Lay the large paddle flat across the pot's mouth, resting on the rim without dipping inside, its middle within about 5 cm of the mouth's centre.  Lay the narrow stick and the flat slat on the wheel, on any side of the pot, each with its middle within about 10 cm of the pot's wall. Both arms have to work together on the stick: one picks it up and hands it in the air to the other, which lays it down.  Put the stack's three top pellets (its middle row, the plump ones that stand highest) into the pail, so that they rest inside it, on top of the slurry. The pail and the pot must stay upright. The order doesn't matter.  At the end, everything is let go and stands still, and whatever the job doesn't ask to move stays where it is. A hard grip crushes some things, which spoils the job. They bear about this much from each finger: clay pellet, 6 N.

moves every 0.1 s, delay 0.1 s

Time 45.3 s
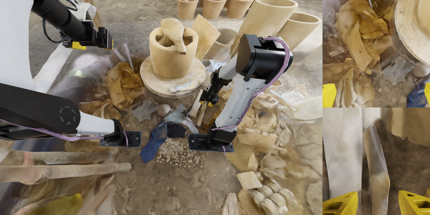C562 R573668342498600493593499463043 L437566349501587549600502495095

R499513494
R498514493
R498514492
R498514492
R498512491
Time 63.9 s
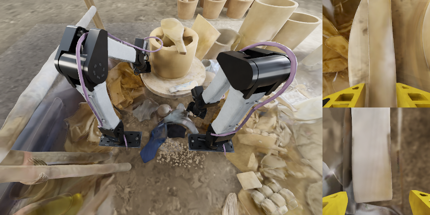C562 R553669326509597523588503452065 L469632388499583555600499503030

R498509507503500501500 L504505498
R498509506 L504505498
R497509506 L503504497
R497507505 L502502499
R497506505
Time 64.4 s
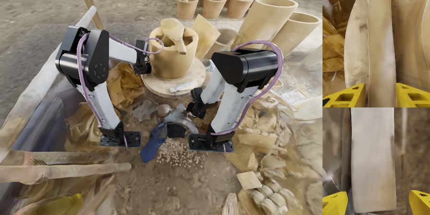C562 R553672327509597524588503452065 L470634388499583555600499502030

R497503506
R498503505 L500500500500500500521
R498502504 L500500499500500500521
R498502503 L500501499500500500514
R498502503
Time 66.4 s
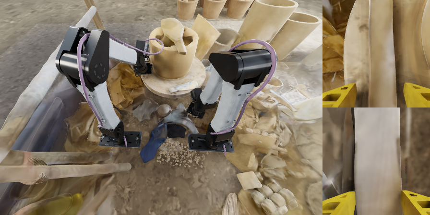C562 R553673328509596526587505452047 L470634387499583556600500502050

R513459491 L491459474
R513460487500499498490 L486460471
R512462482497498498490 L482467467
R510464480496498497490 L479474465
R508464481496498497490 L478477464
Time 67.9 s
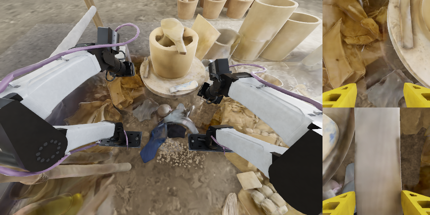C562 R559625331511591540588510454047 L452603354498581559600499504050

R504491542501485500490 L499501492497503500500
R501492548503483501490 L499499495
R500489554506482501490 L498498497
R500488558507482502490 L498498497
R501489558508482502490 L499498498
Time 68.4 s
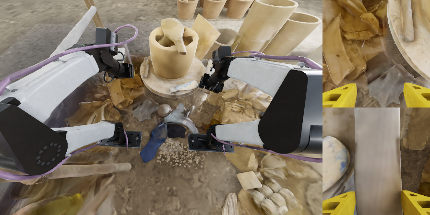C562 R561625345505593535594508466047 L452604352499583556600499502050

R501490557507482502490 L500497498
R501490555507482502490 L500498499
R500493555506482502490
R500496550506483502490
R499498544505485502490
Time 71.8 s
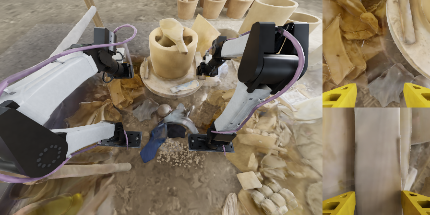C562 R563634376492593536599510496048 L452603351500583556600499501050

R496501499500499502517
R499499497
R501498496
R502498496
R505486493
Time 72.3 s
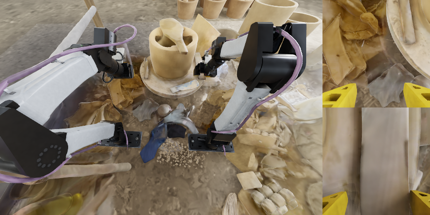C562 R562635377488592537599514497065 L452603351500583556600499501050

R507475490
R513466483499503498500
R518458480500504498500
R526463473500508497500
R530473466498510497500
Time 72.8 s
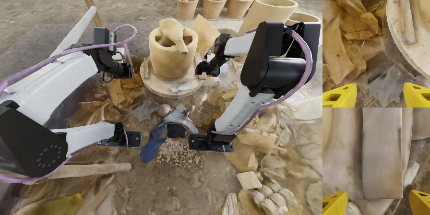C562 R564627372489593536599513495065 L452603351500583556600499501050

R530484460497512497500
R530493454494512497500
R529495453494513497500
R530493455495513497500
R529492455495514497500
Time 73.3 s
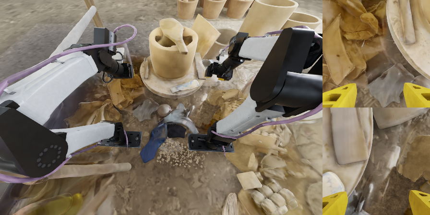C562 R574623359495594534598512482065 L452603351500583556600499501050

R529493455495514497500
R528494455495513497500
R528495454494513498500
R527495454494513498500
R527495454494512498500
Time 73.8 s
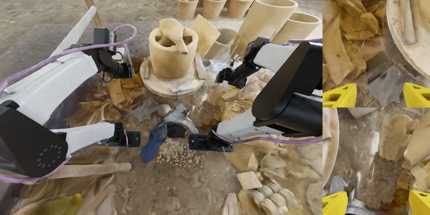C562 R585620344502595532593510465065 L452603351500583556600499501050

R525496453494511498500
R525496453494511498500
R523496453493511498500
R522498453493510499500
R521499452493510500500
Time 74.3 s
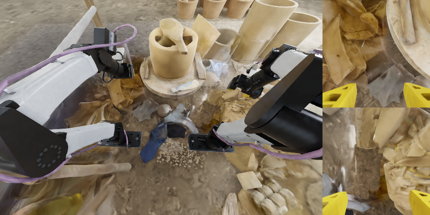C562 R596618329508596527586507450065 L452603351500583556600499501050

R521500452493510500500
R519501452493509500500
R518501452494508500500
R516502452494508501500
R516503453494507501486
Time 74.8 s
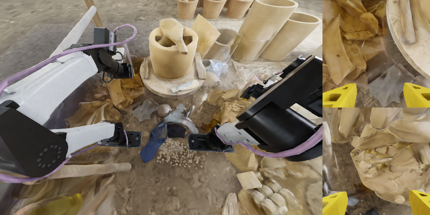C562 R607618313512597520577504436065 L452603351500583556600499501050

R514504454495506501486
R514505455495506502492
R513508455495506503500
R512510457495505504500
R512511458496504504500
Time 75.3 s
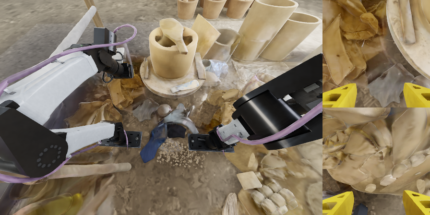C562 R615619295514598515568501426052 L452603351500583556600499501050

R513510458496504503500
R514510459497504502500
R516509460497504501500
R518509460498503501500
R519509459498503500500
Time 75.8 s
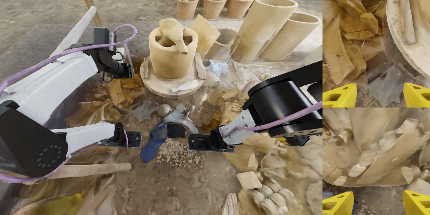C562 R620625279510599510560502420052 L452603351500583556600499501050

R520508459498503500500
R519509460498503499500
R519510460498503500500
R518511459498503500500
R518512458498503501500
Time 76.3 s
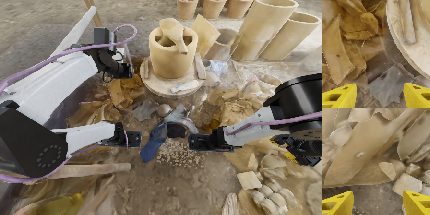C562 R626631263508599508554502416052 L452603351500583556600499501050

R517512457497503501500
R517512458497503501500
R516513457497503501500
R515513456497503502500
R513514456497504502500
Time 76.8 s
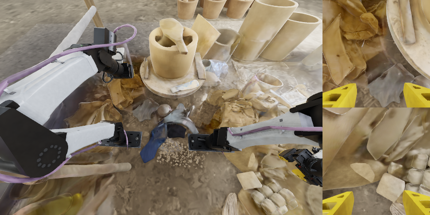C562 R633637248507599507548502413052 L452603351500583556600499501050

R513514456497504503500
R512514456497504503500
R512515456498504503500
R510517457498504504500
R508519458498504505500
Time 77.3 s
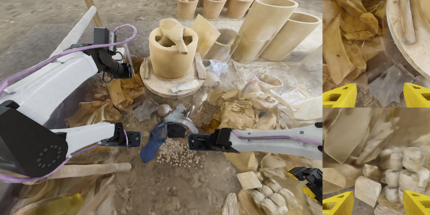C562 R641644231507600504543501410052 L452603351500583556600499501050

R506518462498504505500
R501513473498503505500
R497515482499502506500
R496517488499502506500
R496520490499501506500
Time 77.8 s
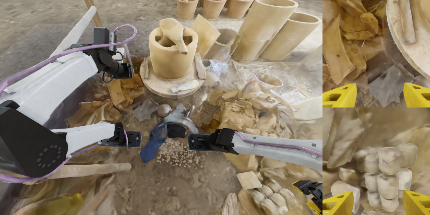C562 R645650220505600502539500408052 L452603351500583556600499501050

R494519491499502506500
R495515490499502505500
R497511489498502504500
R498509489498502504500
R496510490498502504500
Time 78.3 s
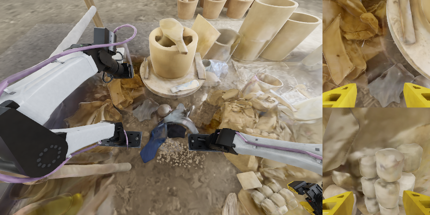C562 R645657219502600502539501408052 L452603351500583556600499501050

R496509492499502504500
R494509493499502504500
R494508494499502504500
R494505494499502503500
R494504494499502503500
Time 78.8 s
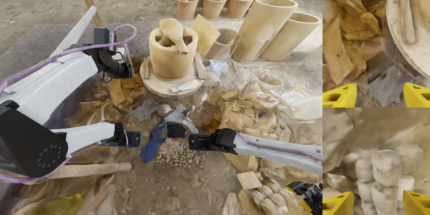C562 R646659218501600501539500408052 L452603351500583556600499501050

R494503495500502503500
R494503496500502504500
R493503496500502504500
R493503497500502504500
R493502499500501503500
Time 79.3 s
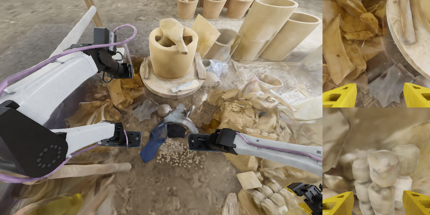C562 R646660217500600500539500408052 L452603351500583556600499501050

R496500500
hold
hold
hold
hold
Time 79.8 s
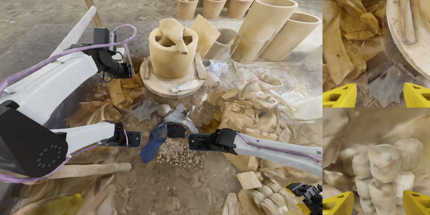C562 R644660217498600500538501408052 L452603351500583556600499501050

R504509499
R508515498500501500500
R509520497
R510519497
R510514496
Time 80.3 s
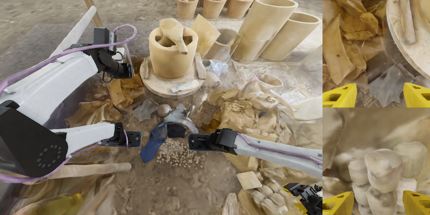C562 R645665216496600501537502407052 L452603351500583556600499501050

R511509496499500497500
R509507496499500497500
R507508498
R505509499
R505510500
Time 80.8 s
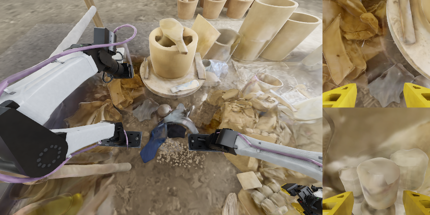C562 R646668215496600501537502407052 L452603351500583556600499501050

R505508500
R505505500
R504503500
R504502500
R504502501
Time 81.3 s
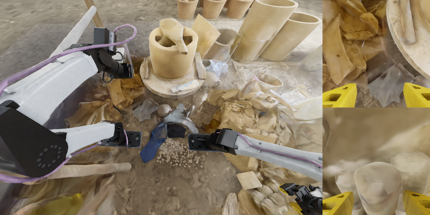C562 R646670215496600501536502407052 L452603351500583556600499501050

R504502501
R503502501
R501502501
R500501502
R499501502
